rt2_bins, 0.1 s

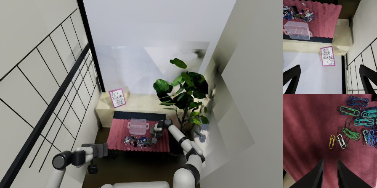R 483 -130 50, -1 -1 -100, 29 96 -2, 20. L 275 251 361, 56 -3 -83, 0 100 -4, 89. Camera -47 22 1173, 67 -3 -74, -3 -100 1

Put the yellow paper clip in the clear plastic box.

0 128 128 127 128 127 126 197 128 128 128 128 128 128 3
